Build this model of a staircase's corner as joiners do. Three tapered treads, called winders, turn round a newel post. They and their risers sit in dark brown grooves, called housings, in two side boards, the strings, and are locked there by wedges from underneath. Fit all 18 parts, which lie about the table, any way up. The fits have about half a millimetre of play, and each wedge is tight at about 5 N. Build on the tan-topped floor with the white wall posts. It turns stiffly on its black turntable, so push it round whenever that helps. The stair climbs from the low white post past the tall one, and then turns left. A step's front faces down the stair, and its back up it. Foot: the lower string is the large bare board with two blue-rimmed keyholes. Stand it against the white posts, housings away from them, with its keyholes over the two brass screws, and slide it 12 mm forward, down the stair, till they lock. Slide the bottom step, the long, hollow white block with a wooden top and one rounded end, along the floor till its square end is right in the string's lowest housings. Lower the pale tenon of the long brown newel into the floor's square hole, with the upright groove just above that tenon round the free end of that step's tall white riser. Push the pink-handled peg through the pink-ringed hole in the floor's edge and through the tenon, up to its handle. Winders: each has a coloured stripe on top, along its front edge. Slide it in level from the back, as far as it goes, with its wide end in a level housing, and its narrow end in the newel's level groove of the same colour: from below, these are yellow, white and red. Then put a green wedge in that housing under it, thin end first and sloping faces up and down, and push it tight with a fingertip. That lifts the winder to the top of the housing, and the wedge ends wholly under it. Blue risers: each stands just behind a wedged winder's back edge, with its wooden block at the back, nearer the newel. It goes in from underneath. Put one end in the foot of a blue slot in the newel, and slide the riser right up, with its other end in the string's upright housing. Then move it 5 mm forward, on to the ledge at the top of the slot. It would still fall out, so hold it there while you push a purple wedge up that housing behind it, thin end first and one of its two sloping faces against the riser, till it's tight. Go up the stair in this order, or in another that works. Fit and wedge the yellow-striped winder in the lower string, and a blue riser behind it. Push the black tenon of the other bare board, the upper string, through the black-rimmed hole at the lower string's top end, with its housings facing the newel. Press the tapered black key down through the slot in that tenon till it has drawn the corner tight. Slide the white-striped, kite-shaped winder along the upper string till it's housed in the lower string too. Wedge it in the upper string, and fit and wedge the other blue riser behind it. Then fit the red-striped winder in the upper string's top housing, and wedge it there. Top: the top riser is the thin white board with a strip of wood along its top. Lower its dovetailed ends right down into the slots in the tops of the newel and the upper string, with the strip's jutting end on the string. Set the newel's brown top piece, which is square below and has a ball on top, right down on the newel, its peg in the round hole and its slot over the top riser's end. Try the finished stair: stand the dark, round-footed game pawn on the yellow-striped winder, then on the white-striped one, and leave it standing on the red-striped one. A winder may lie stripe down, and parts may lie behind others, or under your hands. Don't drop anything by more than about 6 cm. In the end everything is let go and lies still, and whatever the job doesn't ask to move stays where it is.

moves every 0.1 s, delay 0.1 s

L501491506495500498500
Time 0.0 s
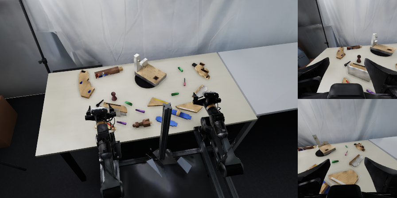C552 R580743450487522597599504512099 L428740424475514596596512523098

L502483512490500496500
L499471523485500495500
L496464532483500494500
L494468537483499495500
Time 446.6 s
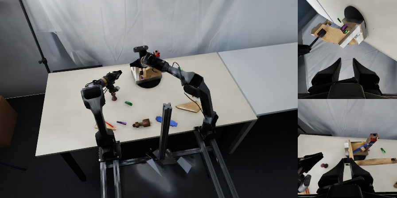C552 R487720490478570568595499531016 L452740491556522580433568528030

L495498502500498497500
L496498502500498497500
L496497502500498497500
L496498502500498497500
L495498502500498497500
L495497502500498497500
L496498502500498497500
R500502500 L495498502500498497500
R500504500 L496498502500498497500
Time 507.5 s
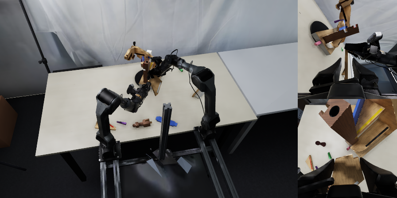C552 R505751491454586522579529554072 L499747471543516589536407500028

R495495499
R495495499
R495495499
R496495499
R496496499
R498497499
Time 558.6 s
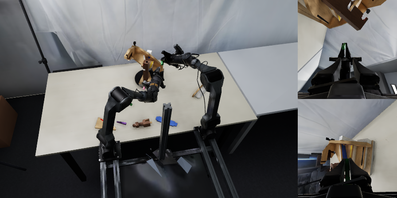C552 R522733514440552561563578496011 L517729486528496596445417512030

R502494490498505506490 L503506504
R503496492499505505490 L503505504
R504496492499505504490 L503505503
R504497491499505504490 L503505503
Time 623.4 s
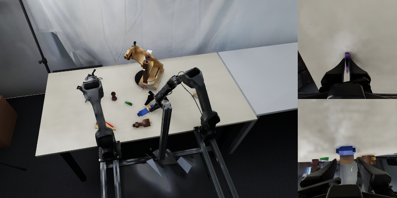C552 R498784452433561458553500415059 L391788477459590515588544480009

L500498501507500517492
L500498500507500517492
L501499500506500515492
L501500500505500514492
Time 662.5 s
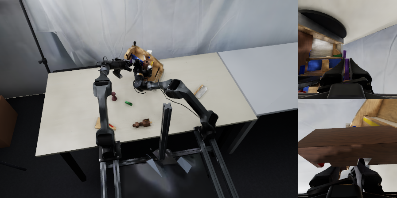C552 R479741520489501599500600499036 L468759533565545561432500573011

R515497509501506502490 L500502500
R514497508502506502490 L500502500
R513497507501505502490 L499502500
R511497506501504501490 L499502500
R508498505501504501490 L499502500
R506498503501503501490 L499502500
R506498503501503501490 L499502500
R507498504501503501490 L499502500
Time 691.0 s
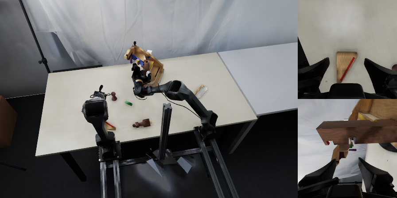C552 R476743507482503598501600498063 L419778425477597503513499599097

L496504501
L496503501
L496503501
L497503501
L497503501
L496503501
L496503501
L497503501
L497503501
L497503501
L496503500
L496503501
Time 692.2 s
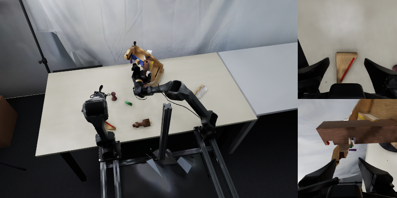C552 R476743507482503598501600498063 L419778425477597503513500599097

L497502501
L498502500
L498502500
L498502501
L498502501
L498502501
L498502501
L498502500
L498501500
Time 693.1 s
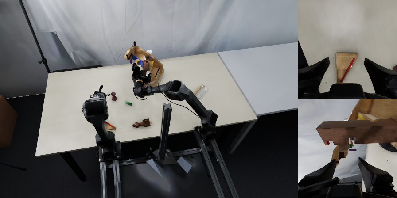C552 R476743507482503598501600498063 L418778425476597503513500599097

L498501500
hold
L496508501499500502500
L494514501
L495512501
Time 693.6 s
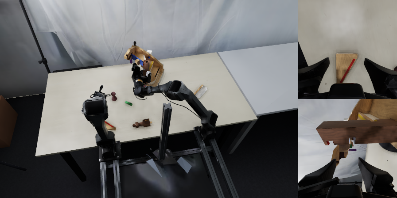C552 R476743507482503598501600498063 L417780425475597502513501599097

L495512501
L495512501
L495513500
L496512500
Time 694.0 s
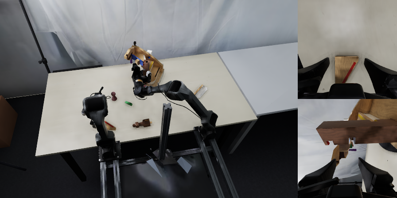C552 R476743507482503598501600498063 L416784426475597502513501599097

L497510500
L497507500
L497507500
L497508500
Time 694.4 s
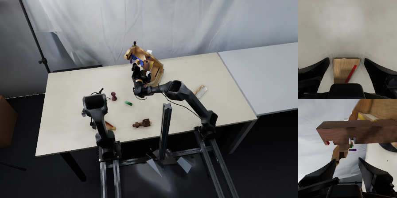C552 R476743507482503598501600498063 L415787426475597503513501599097

L498508500
L498506500
L499503500
L499502500
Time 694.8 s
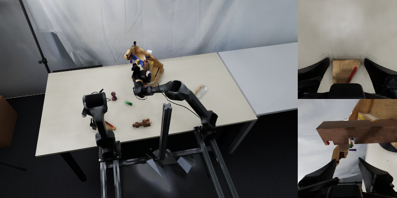C552 R476743507482503598501600498063 L415788426475597503513501599097

hold
hold
hold
hold
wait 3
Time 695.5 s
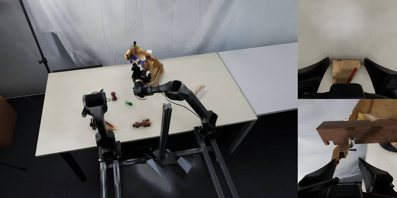C552 R476743507482503598501600498063 L415789426474597502513501599097

hold
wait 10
L500500500501500500469
L500500500501500500469
L500500500501500500483
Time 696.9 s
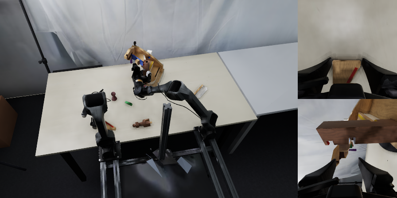C552 R476743507482503598501600498063 L415789426474597503513501599078

L500499500500500500489
L500499500500500500489
L500499500500500500489
R501499492501497496466 L500487501
R502499483503495492466 L499475503
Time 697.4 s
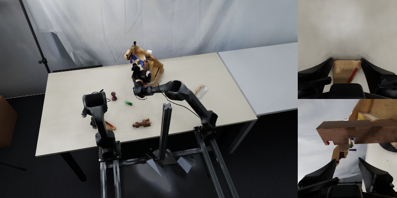C552 R476743507482503598502600498056 L415789426474597503513501599078

R503499475504492489480 L501463509501499499490
R502498472505491488500 L503457514502497498490
R502498475505491489500 L505460514503496497490
R502498476505492489500 L509460514503496496490
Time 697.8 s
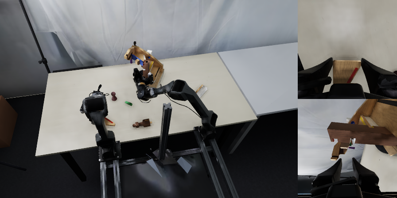C552 R478744498474503596516599502029 L415777429475597504511499599078

R503498475505492489500 L513459514504496494490
R503498475505492489500 L516459515504497494490
R503499474505491488500 L522464520505497492490
R503499473505491487500 L526468524506496490490
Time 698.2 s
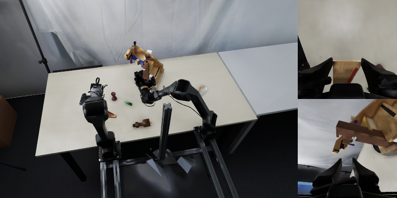C552 R480743491467503594526596507029 L417767433479598506506495600078

R503499475505491488500 L526473525507496489490
R503499475505491488500 L529477527507495488490
R503499475505492488500 L531480530507495488490
R503499475505492488500 L532482531507495487490
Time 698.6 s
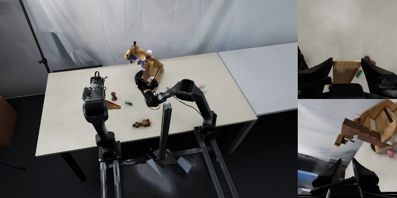C552 R482743481457504590539591514029 L426758443490599514499486599078

R503500474505492488500 L534481531507495486490
R503500474505491487500 L535480531506495486490
R503500474505491487500 L535480530506495486490
R503501474505491487500 L536479528506495486490
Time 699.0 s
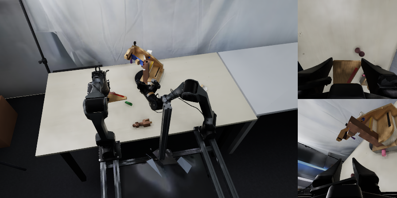C552 R484743473450506586550584523029 L435754453502598521491479597078

R503502474504491487500 L537478527505496485490
R502504474503491487500 L537477526505496485490
R501504478503492488500 L538477525505497485490
R499505481503492489500 L540476525505498485490
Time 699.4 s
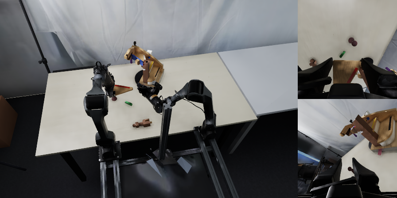C552 R485742466444509583557576530029 L444749461513596526483476596078

R498505484503493490500 L539477523504498485490
R495505492502494492500 L539487521504499485490
R492504499501496495500 L536496519504500486490
R492504503500497497500 L533501517504501487490
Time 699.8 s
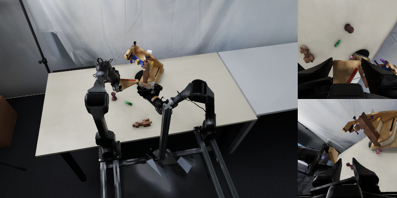C552 R485743462440511579562570536029 L455745468526592530477476594078

R493503505 L527500516504500489490
R494503504 L522501512504500492490
R495504502 L518503509503500494490
R495504502 L515504508503501495490
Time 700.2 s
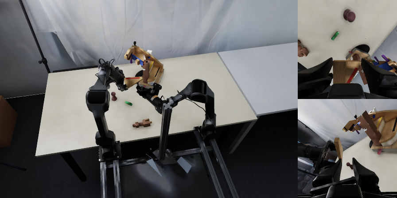C552 R484743462439512579562569538029 L462747472535588532473476593078

R496504501 L513504507503501495490
R496505501 L512503506503501496490
R496505501 L511502506503500496490
R496505502 L511501506503500496490
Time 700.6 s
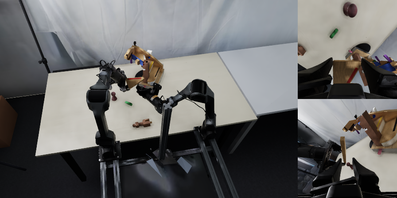C552 R484743462439512579562569537029 L465750474538586533472476593078

R496504501 L511501505503500496490
R496504501 L509499504502501497490
R496504501 L508497503502501498490
R496504501 L506496503502501498490
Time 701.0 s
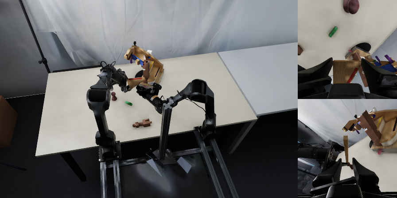C552 R484743462439512579562569537029 L466752474540585534471476593078

R496504501 L506495503502501498490
R496504501 L506495502
R497503501 L505495502
R499502501 L505495502
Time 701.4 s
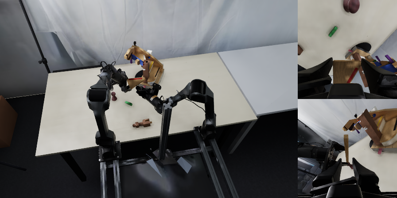C552 R483744462439512578562569537029 L466752474540585534471476593078

L505495502
L505495502
L505495502
L504496502
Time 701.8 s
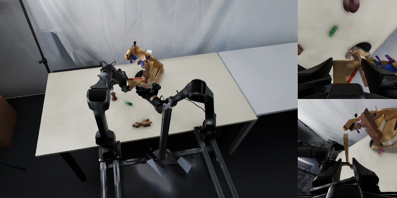C552 R483744463439512578562569538029 L467751475541585534471476593078

L503497502
L502497502
L501498501
L501498501
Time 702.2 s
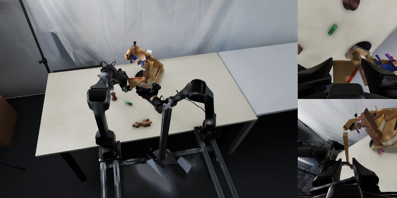C552 R483744463439513578562569538029 L467751475541584535471476593078

R495501505 L501498501
R490501510499501500500 L501498501
R491500508 L501498501
R492500508 L501498501
R493501508 L501498501
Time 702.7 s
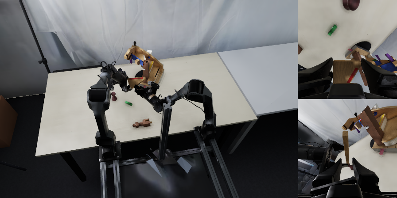C552 R480744465439513578562569537029 L467751475541584535471476593078

R492501509 L501498501
R492500507 L501498501
R493500506 L500498501
R494499506500500500500
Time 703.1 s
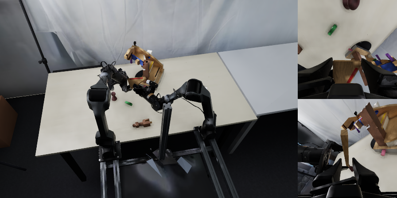C552 R478745468440514579563569536029 L467751475541584535471476593078

R494499506 L500498501
R494499506 L500498501
R496499504 L500498501
R497499502 L500498501
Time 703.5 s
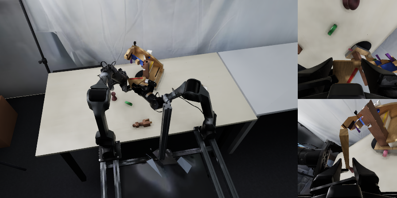C552 R477746470440514579563569536029 L467751475541584535471476593078

hold
R499499500
R499498500500500501471
R499498500500500501471
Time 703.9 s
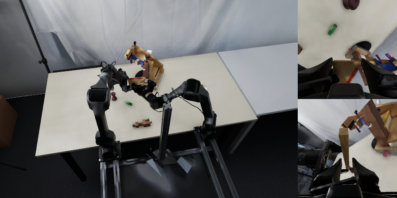C552 R477746470440514579563569536022 L467751475541584535471476593078

R499498500500500501486
R499498500500500501491
R499498500500500501491
R499498500500500501491
R499499500
R500499500
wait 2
L500500500500500500514
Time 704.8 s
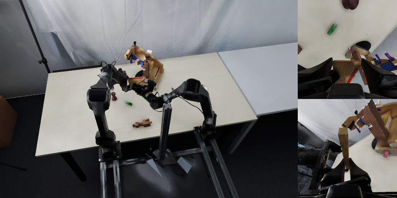C552 R477746470440514579563569536010 L467751475541584535471475593078

L500500499500500500513
L500500499500500500508
hold
hold
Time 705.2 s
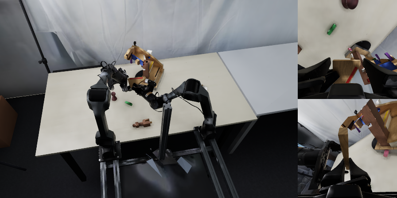C552 R477746470440514579562570535010 L468750475541584535472475593090

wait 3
L492494494499500501500
L485488489499501502500
L482482486499498498470
L481479485500495494470
R501491506501504505491 L483481490502491489484
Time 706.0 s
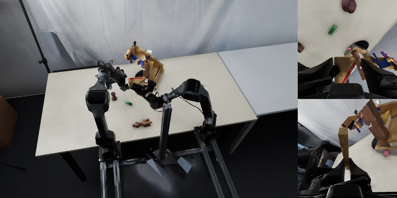C552 R477746470440514579562570536010 L463744473542582539468474591062

R503483512501507510491 L487485493503488484500
R503481516499510514491 L490487509504487483500
R503484518496512517491 L491486524505487483500
R504492515496510514491 L492489526504489488500
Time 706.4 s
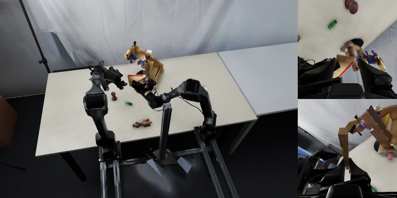C552 R476741473443507582557575533010 L460739473549573547453477585061

R504494514496509513491 L490490531504490490500
R504495513496509513491 L488490537504490490500
R504494513495509514491 L487489539504489489500
R505494513495509514491 L486489541504488488500
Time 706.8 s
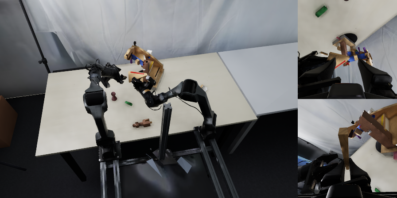C552 R476738477450503587549584525010 L458735483552564557440479578061

R506494513495509515491 L485488542504488488500
R506495512496509514491 L484489540504488488500
R506496512496509514491 L481489539504487487500
R506497512496509515491 L479490539504487486500
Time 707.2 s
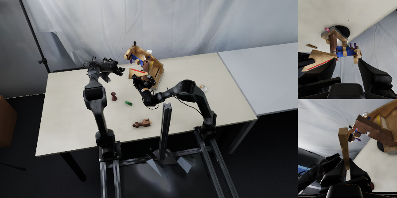C552 R477736481459499591536592517010 L453730498551553568428484567061

R506498511496508514491 L480491537504488487500
R503499513495509514491 L478491537504488487500
R499499515495509514491 L475491538504487487500
R498500516495508513491 L476493534503488488500
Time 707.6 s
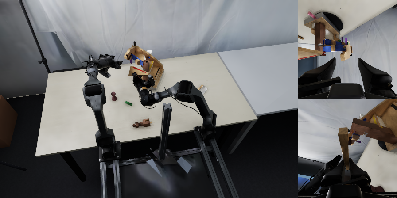C552 R476734484467497594523597511010 L447726510548542577418492556061

R490501522495508513491 L476494531503489488500
R484502528495508513491 L477495527503490488500
R483502527495507512491 L480497523502492490500
R486504525496505509491 L486499514501495494500
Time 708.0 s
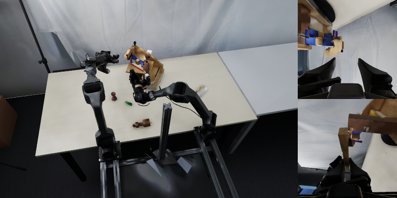C552 R471734491475496597509599506010 L441724519544533584411501546061

R489506522496504507491 L492501507500497497500
R490506520496503505491 L496501503
R492506518496502504491 L497502502
R494505515496501503491 L496502502
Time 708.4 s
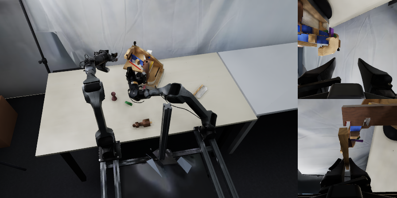C552 R467734497479497598502600504010 L439724521542532585410502544061

R497505513497501502491 L496502502
R499504512 L497502502
R500504511 L497502502
R501503512 L497502502
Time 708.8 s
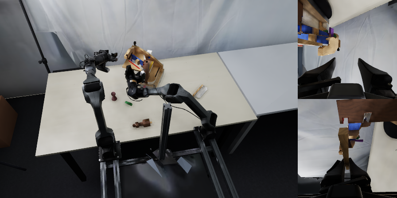C552 R466735500480498598500600502010 L439724521542532585410502544061

R501503512498499501491 L497502502
R500504509 L497502502
R501504508 L497502502
R501503508 L498501501
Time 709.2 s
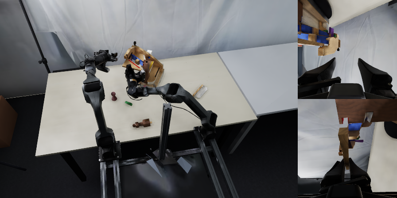C552 R466735501480498598500600502010 L439724521542532585410502544061

R502503508 L498501500
R502504508
R502504508
R502504508
R502504508
R502504508
R502503507
R502503507
